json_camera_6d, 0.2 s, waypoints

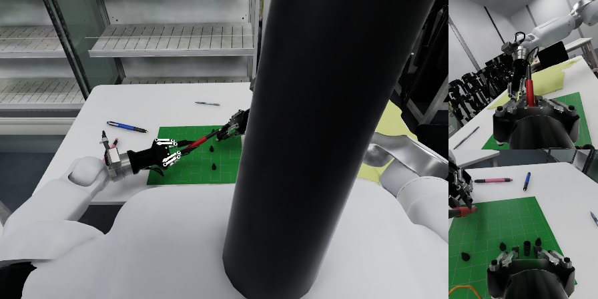R -18 -45 973, -72 40 56, 15 -70 70, 27. L -86 -14 857, 91 -27 31, 36 89 -28, 15. Camera 688, -3 -70 -71
{"right": {"position": [-0.018, -0.045, 0.973], "rotation": [-0.673, -0.586, -0.451, 0.147, -0.704, 0.695], "gripper": 0.027}, "left": {"position": [-0.086, -0.014, 0.857], "rotation": [0.196, -0.368, -0.909, 0.359, 0.889, -0.283], "gripper": 0.015}}

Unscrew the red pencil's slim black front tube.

{"right": {"position": [-0.007, -0.056, 0.956], "rotation": [-0.639, -0.616, -0.459, 0.170, -0.696, 0.698], "gripper": 0.028}, "left": {"position": [-0.086, -0.014, 0.857], "rotation": [0.197, -0.368, -0.909, 0.360, 0.889, -0.282], "gripper": 0.000}}
